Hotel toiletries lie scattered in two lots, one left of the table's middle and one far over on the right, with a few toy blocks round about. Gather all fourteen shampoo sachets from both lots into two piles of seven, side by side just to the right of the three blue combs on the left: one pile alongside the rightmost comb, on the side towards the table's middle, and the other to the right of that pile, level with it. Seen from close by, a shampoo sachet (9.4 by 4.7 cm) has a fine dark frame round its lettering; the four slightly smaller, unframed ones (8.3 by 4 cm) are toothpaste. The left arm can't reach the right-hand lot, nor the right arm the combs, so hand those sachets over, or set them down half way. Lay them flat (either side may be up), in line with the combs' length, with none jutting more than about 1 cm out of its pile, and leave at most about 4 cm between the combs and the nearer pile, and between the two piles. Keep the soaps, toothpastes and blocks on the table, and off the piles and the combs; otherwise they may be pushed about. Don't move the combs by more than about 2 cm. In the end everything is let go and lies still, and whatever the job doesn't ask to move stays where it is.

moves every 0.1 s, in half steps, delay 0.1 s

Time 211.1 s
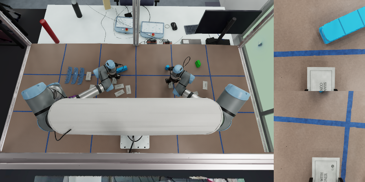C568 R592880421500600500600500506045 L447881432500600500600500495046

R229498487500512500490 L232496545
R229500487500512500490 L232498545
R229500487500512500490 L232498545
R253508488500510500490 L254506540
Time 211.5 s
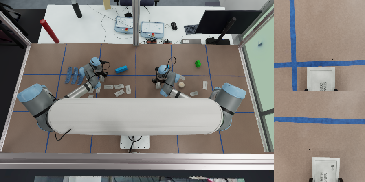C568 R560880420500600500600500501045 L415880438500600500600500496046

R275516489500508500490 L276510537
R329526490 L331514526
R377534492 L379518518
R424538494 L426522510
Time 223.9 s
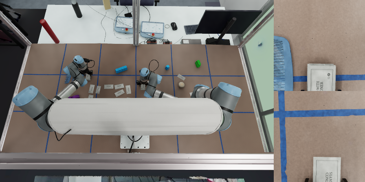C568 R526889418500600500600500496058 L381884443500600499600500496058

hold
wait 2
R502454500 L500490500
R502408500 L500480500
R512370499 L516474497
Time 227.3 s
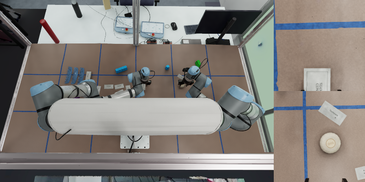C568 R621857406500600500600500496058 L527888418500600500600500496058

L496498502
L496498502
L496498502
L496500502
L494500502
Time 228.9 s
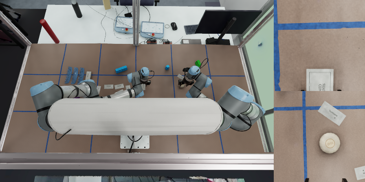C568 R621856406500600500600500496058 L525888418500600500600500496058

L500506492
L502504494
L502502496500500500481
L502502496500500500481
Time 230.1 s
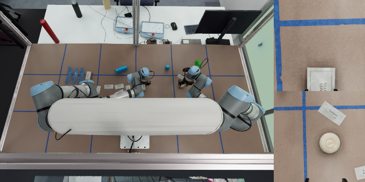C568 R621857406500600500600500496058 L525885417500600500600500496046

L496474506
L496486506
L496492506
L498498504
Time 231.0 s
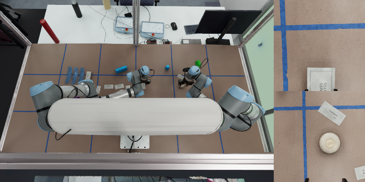C568 R621857406500600500600500496058 L525880417500600500600500496046

hold
hold
hold
hold
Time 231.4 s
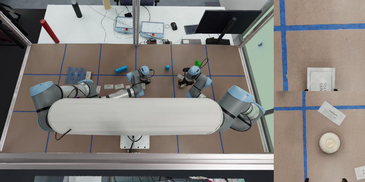C568 R621857406500600500600500496058 L525881418500600500600500496046

hold
L486498501
L472498503
L415498514
L359498525
L306496537
L270496543
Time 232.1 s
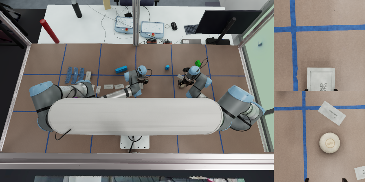C568 R621857406500600500600500496058 L517881419500600500600500496046

L248496546
L236496547
L232496547
L230496547
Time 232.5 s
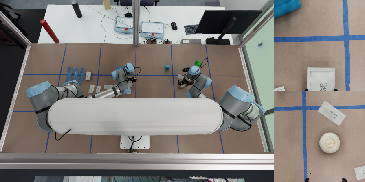C568 R621857406500600500600500496058 L488881424500600500600500496046

L230496547
L230494547
L230494547
L230494547
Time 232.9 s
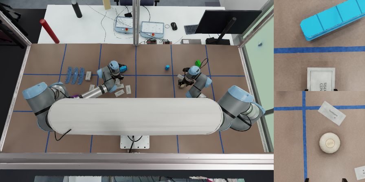C568 R621857406500600500600500496058 L455881430500600500600500496046

L230496549
L228496549
L230496547
L230496547
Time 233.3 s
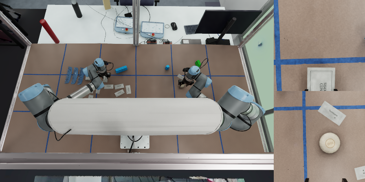C568 R621857406500600500600500496058 L423881436500600500600500496046

L252500542500498502490
L276502539
L329506528
L377508520
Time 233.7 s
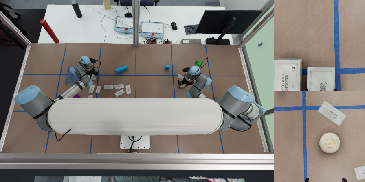C568 R621857406500600500600500496058 L393881441500600500600500496046

L424510512
L456510506
L478508503
L488508503
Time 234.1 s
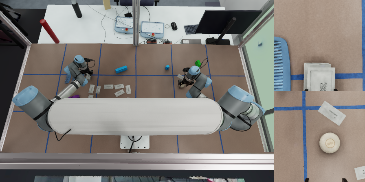C568 R621857406500600500600500496058 L382882443500600500600500496046

L494506502500500498514
L496504502500500498513
L498502502500500500513
L498500502500500500513
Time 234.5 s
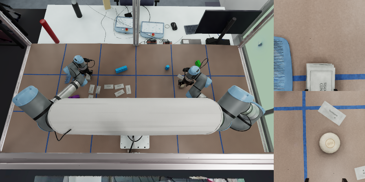C568 R621857406500600500600500496058 L381883443500600500600500496046

L498498502500500500512
hold
hold
hold
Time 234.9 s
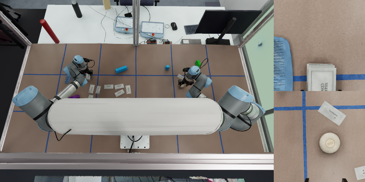C568 R621857406500600500600500496058 L381883443500600500600500496059

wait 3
L502486500
L502470498
L507464482
L512462461500502500500
L529484396500506500500
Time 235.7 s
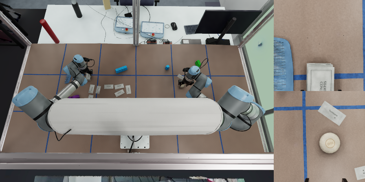C568 R621857406500600500600500496058 L382880443500600500600500496059

L546504338500510500500
L558532301498512500500
L562550285500514500500
L552554323500512500500
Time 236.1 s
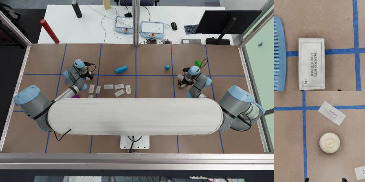C568 R621857406500600500600500496058 L386880428500600500600500493059

L540552364500508500500
L524538415
L514526449
L507514474
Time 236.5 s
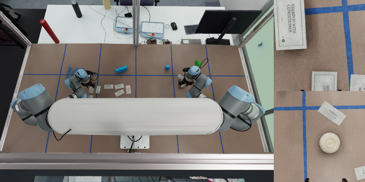C568 R621857406500600500600500496058 L391886410500600500599500489059

L503508486
L502504492
L502502494
L502502496
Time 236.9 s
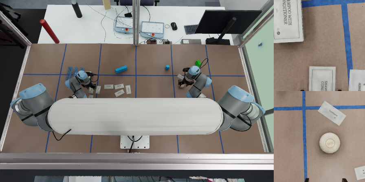C568 R621857406500600500600500496058 L392887408500600500599500489059

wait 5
L502506502
L502514502
L502514502
L502514500
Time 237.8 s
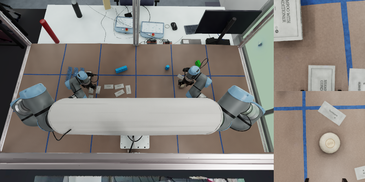C568 R621857406500600500600500496058 L392888407500600500599500489059

L502510500
L502506500
L502502500500502500480
L502502502500502500480
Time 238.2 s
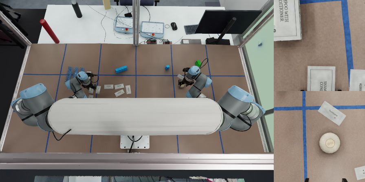C568 R621857406500600500600500496058 L392889407500600500599500489059

L500500502500502500474
L500500502500502500474
L500486500500500500480
L500472500500500500482
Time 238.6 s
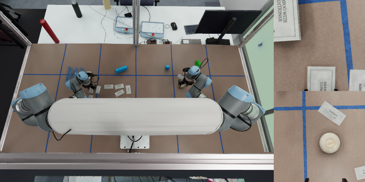C568 R621857406500600500600500496058 L392889407500600500599500488047

L500450500500500500478
L498432500500500500478
L496442500500498500478
L496456500
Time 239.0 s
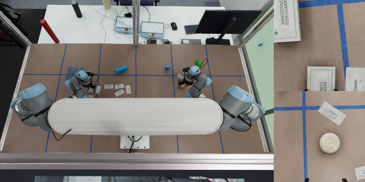C568 R621857406500600500600500496058 L393885407500600500599500487046

L496474500
L496486500
L496492500
L498496500
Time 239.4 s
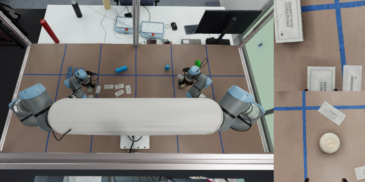C568 R621857406500600500600500496058 L393881407500600500599500488046

hold
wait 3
L495494516
L488484535
L469482600500494500490
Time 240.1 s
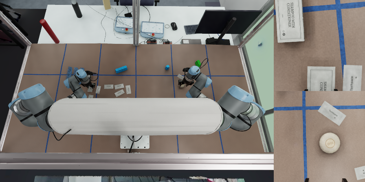C568 R621857406500600500600500496058 L392880408500600500599500489046

L452480661500490500490
L439488695500488500490
L434496711500486500490
L446504673500490500490
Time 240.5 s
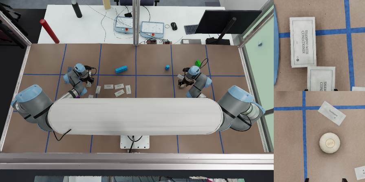C568 R621857406500600500600500496058 L387878423500600500600500492046

L460510630500492500490
L476514583
L488518547
L495518526
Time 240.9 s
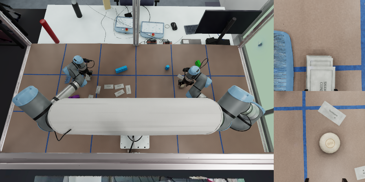C568 R621857406500600500600500496058 L381879440500600500600500496046

L499516512
L500512508500500500514
L502508504500500500512
L502504502500500500512
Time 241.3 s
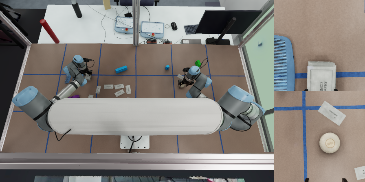C568 R621857406500600500600500496058 L381881443500600500600500496046

L504502502500502500512
L504502502500502500511
L504502502
L504502500
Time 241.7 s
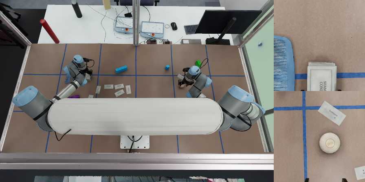C568 R621857406500600500600500496058 L381881443500600500600500496058

hold
hold
hold
hold
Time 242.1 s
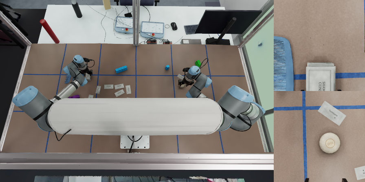C568 R621857406500600500600500496058 L381882443500600500600500496058

hold
L500486500
L500474500
L508470496500508500500
L512468491500516500500
L545476474500544500500
L574484458500568500500
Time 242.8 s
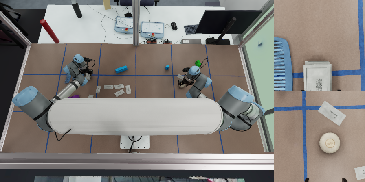C568 R621857406500600500600500496058 L383879442500600500600500492058

L605492441500592500500
L629498428500606500500
L640498421500614500500
L646500417500618500500
